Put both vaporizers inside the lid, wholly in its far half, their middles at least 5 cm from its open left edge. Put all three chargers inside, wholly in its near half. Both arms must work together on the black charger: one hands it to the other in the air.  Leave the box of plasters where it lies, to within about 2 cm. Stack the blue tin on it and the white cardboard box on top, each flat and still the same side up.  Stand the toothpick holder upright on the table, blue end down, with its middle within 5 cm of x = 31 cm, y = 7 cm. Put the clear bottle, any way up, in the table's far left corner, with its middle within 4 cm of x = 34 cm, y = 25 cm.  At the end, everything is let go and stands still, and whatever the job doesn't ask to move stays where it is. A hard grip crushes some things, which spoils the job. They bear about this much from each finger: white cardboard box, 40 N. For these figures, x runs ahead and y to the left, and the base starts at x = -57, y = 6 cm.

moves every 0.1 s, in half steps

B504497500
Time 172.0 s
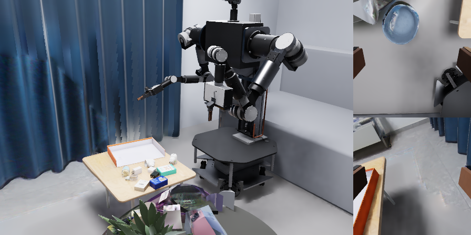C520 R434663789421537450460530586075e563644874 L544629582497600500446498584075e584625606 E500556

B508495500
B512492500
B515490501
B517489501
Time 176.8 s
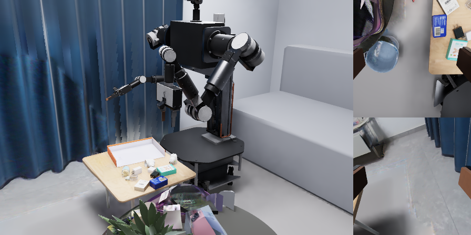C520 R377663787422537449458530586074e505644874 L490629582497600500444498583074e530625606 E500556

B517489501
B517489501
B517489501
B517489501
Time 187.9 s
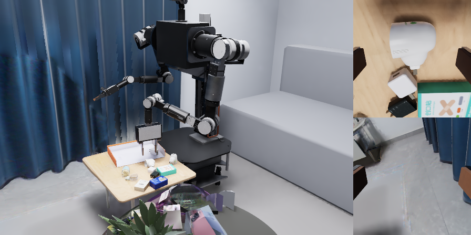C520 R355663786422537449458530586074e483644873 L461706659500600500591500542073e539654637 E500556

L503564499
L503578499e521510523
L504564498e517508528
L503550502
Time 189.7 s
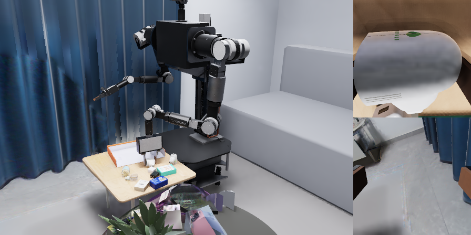C520 R355663786422537449458530586074e483644873 L461721659500600500591500542058e543656643 E500556

L483468515
L468472529
L444482552
L425494570
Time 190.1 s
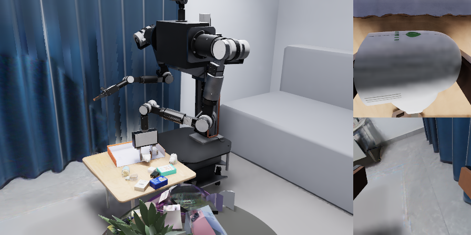C520 R355663786422537449458530585074e483644873 L453717667500600500591500542058e534653648 E500556

L415498580
L413498584
L414496582
L415494580e404442539
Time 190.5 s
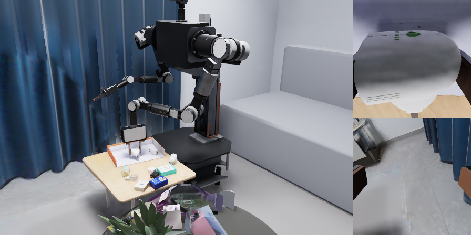C520 R355663786422537449458530585074e483644873 L434717685500600500591500542058e515645659 E500556

L430494566e416444525
L444496547
L468498527
L485496504
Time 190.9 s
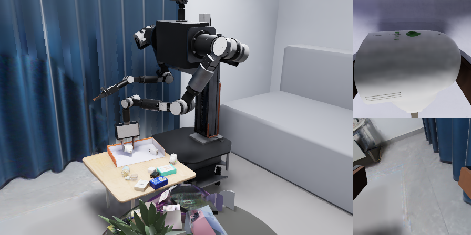C520 R355663786422537449458530586074e483644873 L425717694500600500591500542058e502636660 E500556

L496498502
hold
hold
hold
L500512500
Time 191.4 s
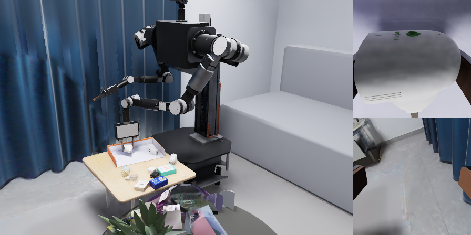C520 R355663786422537449458530586074e483644873 L425717695500600500591500542058e501635660 E500556

L500524500
L501524498
L499524497
L500514500
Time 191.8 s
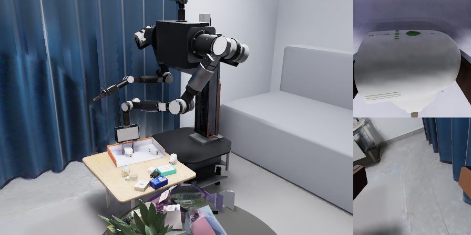C520 R355663786422537449458530586074e483644873 L425722694500600500591500542057e501635660 E500556

L500506500
L500502500500500500514
L498500499500500500513
L498500499500500500505
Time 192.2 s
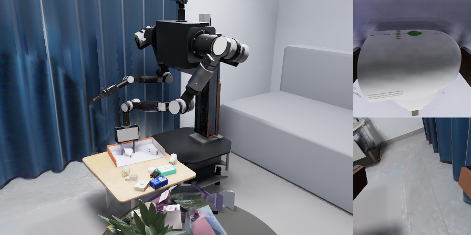C520 R355663786422537449458530586074e483644873 L425722694500600500591500542071e501635659 E500556

hold
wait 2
L500482500
L500464500
L499436502
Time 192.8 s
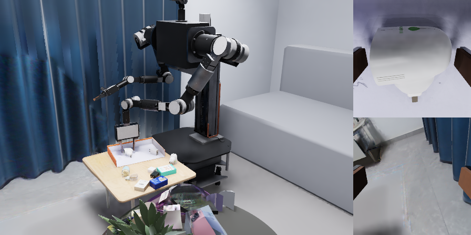C520 R355663786422537449458530586074e483644873 L425716694500600500591500542071e501635659 E500556

L499412502
L517430492500506500500e518516498
L536454486500510500500e535528494
L572480475502520501500
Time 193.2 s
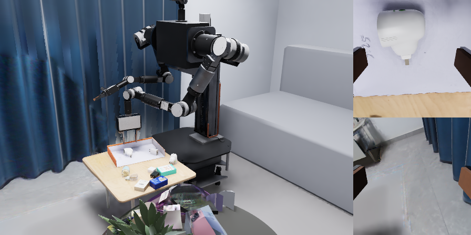C520 R355663786422537449458530586074e483644873 L431703692500600500593500536071e507639656 E500556

L598498464502532501500
L616504455501536498500
L616504455500536500500e604554463
L619504454498536499493e612550476
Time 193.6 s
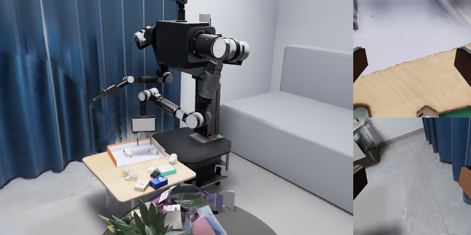C520 R355663786422537449458530586074e483644873 L455703682500600500600500509069e526650644 E500556

L621504458501536498493
L621504455500536500493
L622504454498536499495e614522458
L616502455500534500500e615518471
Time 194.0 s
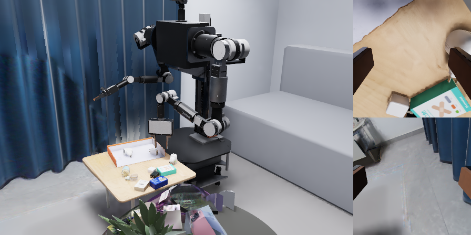C520 R355663786422537449458530586074e483644873 L480703673500600500598500481060e549656635 E500556

L612502462501532498500
L579502471499524497500
L545502482500514500500e558506507
L523502491500506500500e539508524
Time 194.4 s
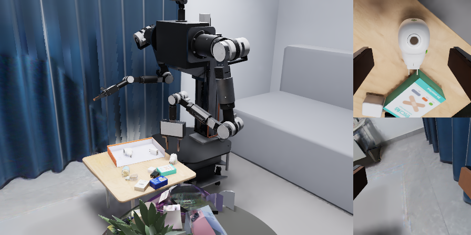C520 R355663786422537449458530585074e482644873 L495703667500600500594500467060e564657630 E500556

L509502501
hold
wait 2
L499518502500502500500
L497534501501506503500
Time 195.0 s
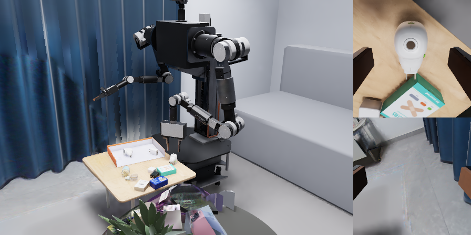C520 R355663786423537449458530585074e482644873 L495706667500600500594500466060e566657631 E500556

L498552499e535506531
L501564498e539510550
L505556503
L504542501
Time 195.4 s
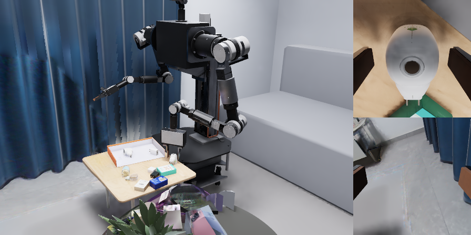C520 R355663786423537449458530585074e482644873 L495717667499600500594501465060e572658637 E500556

L503524499e518506541
L501512498e520506557
L502506504501498498460
L502500501501500498460
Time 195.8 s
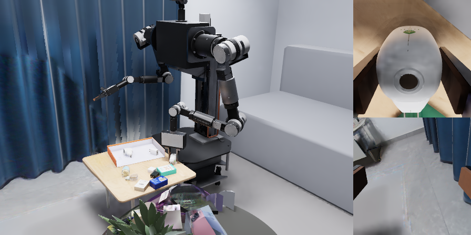C520 R355663786422537449458530585074e482644873 L495720667500600500594500465039e575659643 E500556

L500498500500500500462e506502523
L500500500500500500462e508502524
L502502504500500500462
hold
